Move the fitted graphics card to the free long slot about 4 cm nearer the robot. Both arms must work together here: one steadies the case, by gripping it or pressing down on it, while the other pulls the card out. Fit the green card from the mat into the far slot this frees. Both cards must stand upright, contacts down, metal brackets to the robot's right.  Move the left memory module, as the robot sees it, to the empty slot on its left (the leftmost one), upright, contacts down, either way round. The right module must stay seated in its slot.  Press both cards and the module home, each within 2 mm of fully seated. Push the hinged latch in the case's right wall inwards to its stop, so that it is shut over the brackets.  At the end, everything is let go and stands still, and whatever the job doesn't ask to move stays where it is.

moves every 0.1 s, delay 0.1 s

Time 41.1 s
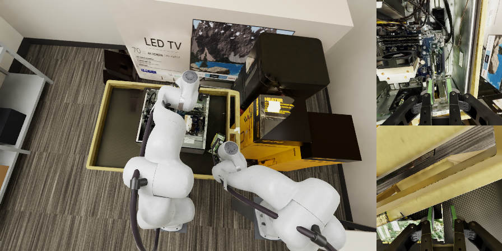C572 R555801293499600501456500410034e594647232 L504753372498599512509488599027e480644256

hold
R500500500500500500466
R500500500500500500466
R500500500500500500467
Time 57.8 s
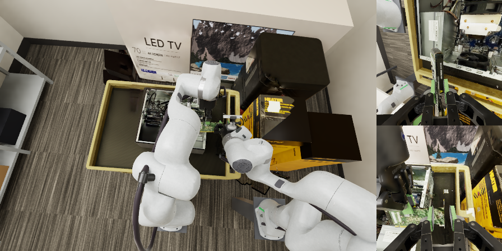C572 R551724329497570572600501503034e637635216 L529736334501589454499546589017e486645258

R518492490493501501500 L476497533516502499490
R522498499490502502490 L474496533517502499490
R525503505486502503490 L473495532518503500490
R524503509486502503490 L474496527517503500490
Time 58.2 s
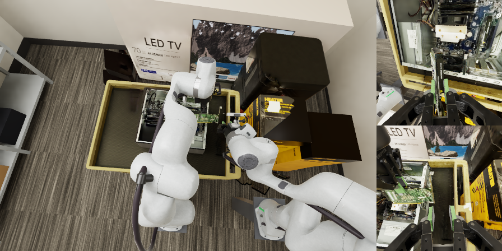C572 R555724329497576565600503501028e641636216 L524737347501595469502531595017e485645257

R523502514486502504492 L473497526517502500490
R521502516485502504493 L471498527518502500490
R517503515486502503494 L472498524516502501490
R517506518486502502494 L471498525517502501490
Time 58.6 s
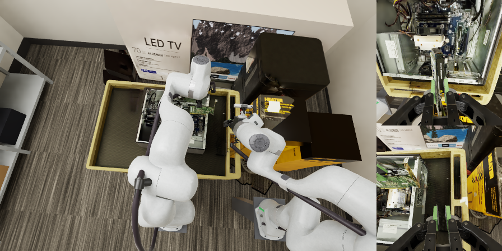C572 R562725332495585553600507499016e643636218 L518737358502599485504515599017e484644256

R516508520485503502494 L471498527518502501490
R515509520486503501494 L473498525517502500490
R514511524485502502494 L472502525517502500490
R513514527484502504494 L472506526517502501490
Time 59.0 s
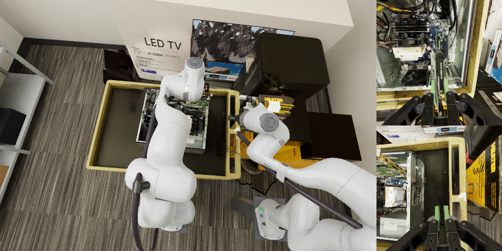C572 R568728338490592537599512496010e641636222 L511737371502600504507495600017e482643254

R509511522489501502495 L477506516512501501490
R507514525490501503500 L482516509509501501490
R502519525489501506500 L486525507507500501490
R498524526489500510495 L490537504505500501490
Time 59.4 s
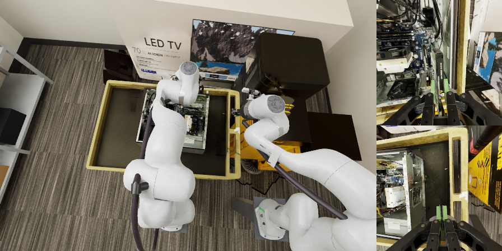C572 R570732344483596524598519493005e631637227 L506740378502599517509483598017e481643255

R497528531492500510495 L493546502503500500490
R498525527495500506495 L495541500
R494530526496500507500 L497542499
R489533525496499511500 L497542499
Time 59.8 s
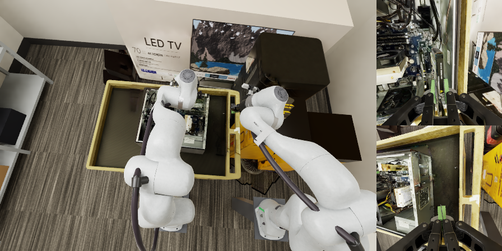C572 R567738352469594517594533493000e615640231 L505752380503598520511480597017e481645258

R490529521496499512500 L497535499
R491531523495499514500 L497537499
R488532524495499516500 L498540499501497501490
R489526521496499514500 L497533498501496501490
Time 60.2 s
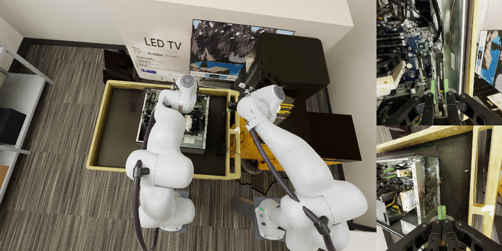C572 R562746358456589514589545494000e604645238 L506764380503598520512480597017e480648264

R488529523496499515500 L500527498501496501490
R484531524496498517500 L501521499501496501490
R486526521496498515500 L500512499501497501490
R487529523496498515500 L501509500501497501490
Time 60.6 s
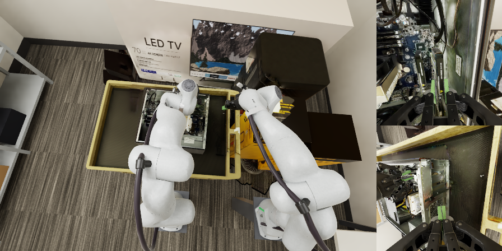C572 R556754363441580512580560494000e600652248 L507773381503598520512480597017e481651268

R486528523496499515500e502529540 L502507501501497501490
R487523520496499514500 L501505502501496501490
R487520516497499511500 L500506503501496501490
R488515513497500508500 L499507503501496501490
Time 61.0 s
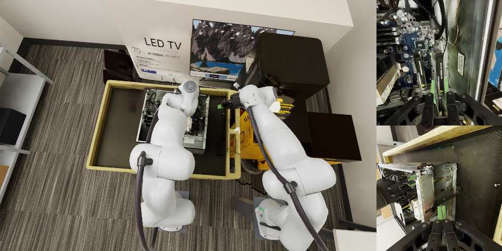C572 R551761368432573510572569495000e598659256 L509775380503598520512480597017e481652269

R488512510497500506500 L498507504501496501490
R490508506497500505500 L497505504501496501490
R492506504498500504500 L497503504501497501490
R495505504498500503500 L497501504501497500490
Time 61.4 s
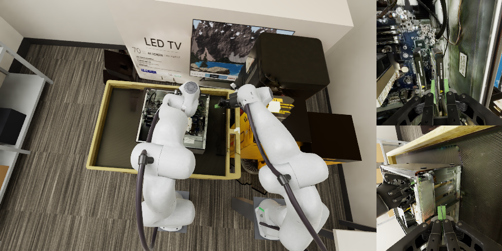C572 R547766371428569508568573494000e597664261 L509777380503598520512480597017e482653270

R496504503498500503500 L497499504501497500490
R497504503498501502500 L497499504501497500490
R497505503498501502500 L497499504501497500490
R497506504498501502500 L497499503501497500490
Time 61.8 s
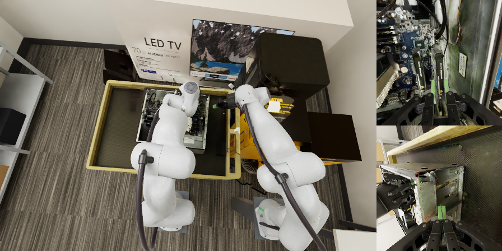C572 R544767371427568508568573495000e596665262 L509777381503598520512480597017e482653271

R499505504 L498500501
R501504504
R503502504
R505501504
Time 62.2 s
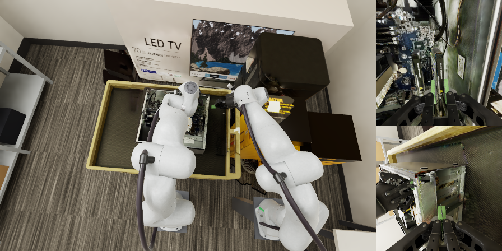C572 R542769371427568507568574495000e595666263 L508777381502598521510479597017e482653271

R505500503
R504500502
hold
hold
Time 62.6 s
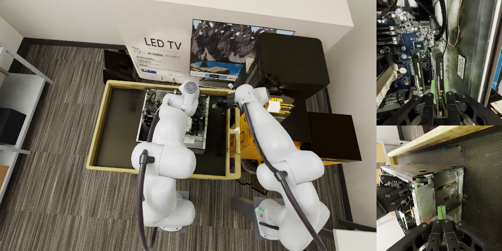C572 R544769372426567508567574494000e596666263 L508777381502598521509479597017e483653271

R498499498
R498499498
R499500498
hold
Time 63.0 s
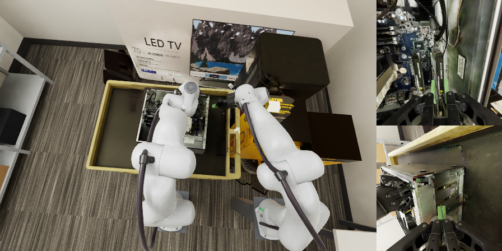C572 R543769372426567508566575494000e597667264 L508777381502598521509479597017e483653271

hold
hold
hold
L500503499499500500490
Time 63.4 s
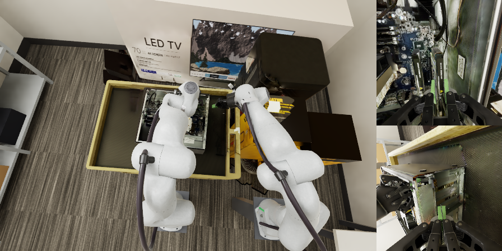C572 R543769372426567508566575493000e597667264 L508777381502598521509479597017e483653271

L500506499498501501490
L501506499
L501505499
L500502500
hold
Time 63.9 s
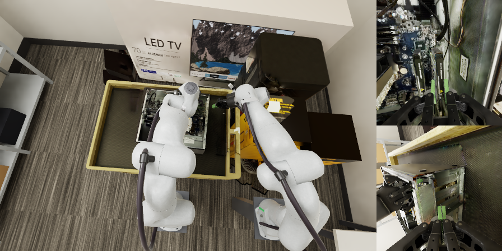C572 R543769372426567508566575493000e597667264 L509779381502598520509480598017e483654271

hold
hold
hold
hold
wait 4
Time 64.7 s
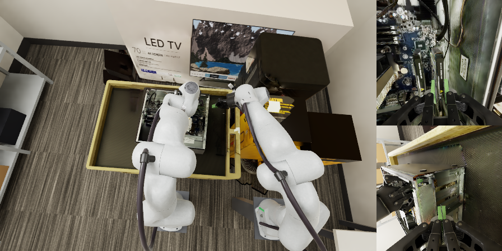C572 R543769372426567508566574493000e597667264 L509779381501598519510481598017e483654271

hold
L500502501
L500503501
L500502501
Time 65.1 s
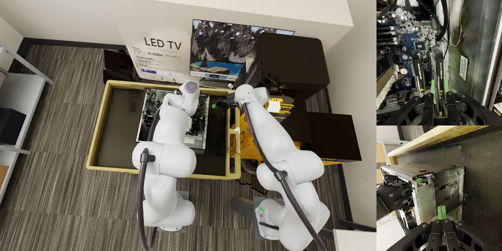C572 R543769372426567508566574493000e596667264 L509779381501598519510481598017e483654272

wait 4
L499502500
L499504500
L500506500
L500507500
L499510499
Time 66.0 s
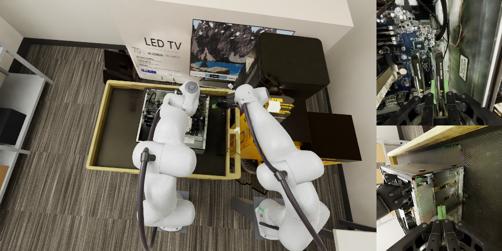C572 R543769372426567507567574493000e596667264 L509780381501598519511481598017e483655272

L499511499
L499512498
L499513498500499499490
L499514497
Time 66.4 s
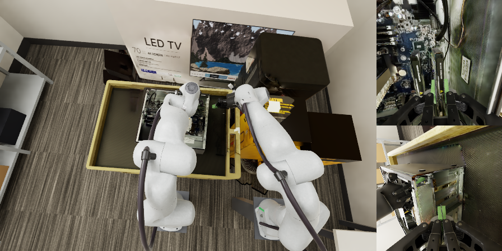C572 R543769372426567507567574493000e596667264 L509782381501598519511481598017e483656273

L499517496499499499490
L499520496
L499522495
L499522495
L499524495498499499490
L498524494
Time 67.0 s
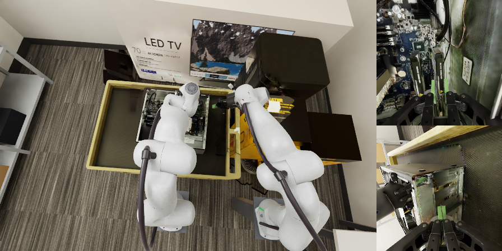C572 R543769372426567507567574493000e596667264 L509783381501598519511481598017e483656274

L498524494
L498524494
L498524494
L498524494
L498524494
L498524494
L498524494
L498524494
L498524494
R495499501 L499515496
R490499501 L499506498499500500490
R485499502 L499503499499500500514
R483499503 L500500500500500500509
R484499505 L499498500500500500509
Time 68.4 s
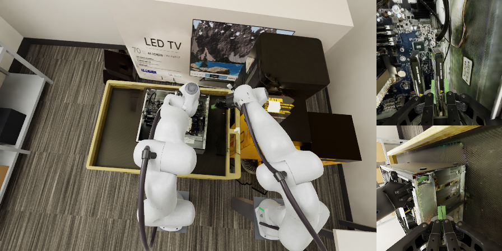C572 R541769371426567507567574493000e596667263 L509783381501598519511481598020e483656274

R486500508 L500496499
R489501509 L501488498
R490502510 L501481497
R492503510 L501479497
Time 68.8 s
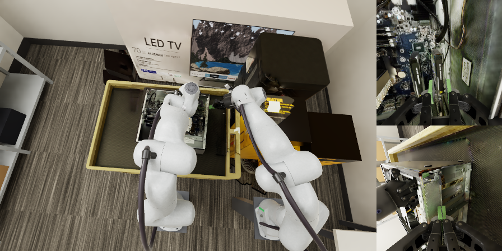C572 R538768370426567506566574493000e595667263 L508783382501598519511481598026e483656274

R491504510 L502476496
R491504510 L502477494
R491504510 L503480492
R492504510 L503483491
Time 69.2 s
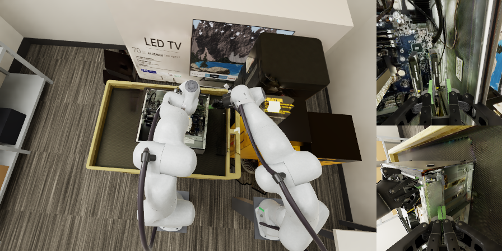C572 R537767370426567506566575493000e595667262 L508778383500598520511480597026e483655272

R492505510 L504484491
R489504510 L505488491
R487504510 L505491491
R487504510 L505494491
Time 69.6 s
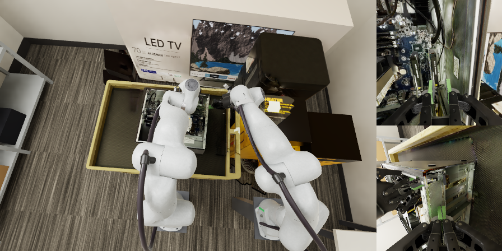C572 R536767370426567506566574493000e594667262 L507774383499598520512480597026e483653270

R489504510 L506495491
R490505510 L505496491
R490505510 L504497492
R490505510 L501498493
